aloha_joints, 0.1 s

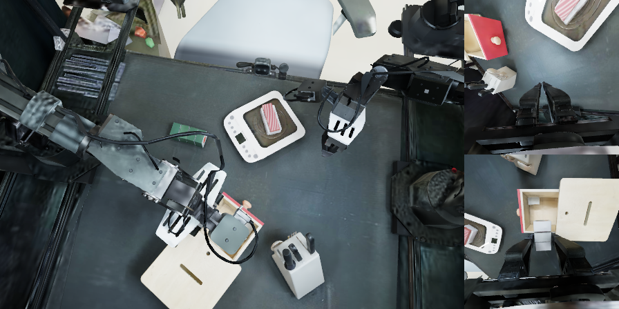R joints -19 5 11 0 59 10, 129 -64 152, 8 23 -97, 89 -46 -4, 36. L joints -26 -5 30 24 68 -15, -49 172 130, 36 -14 -92, -85 35 -39, 0. Camera 178 -6 745, -29 -4 -96, -16 99 0
[-0.457, -0.082, 0.529, 0.425, 1.195, -0.255, 0.00, -0.332, 0.089, 0.191, 0.004, 1.031, 0.173, 0.55]

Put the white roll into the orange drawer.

[-0.457, -0.082, 0.529, 0.425, 1.195, -0.255, 0.00, -0.321, 0.148, 0.102, -0.012, 1.042, 0.214, 0.38]
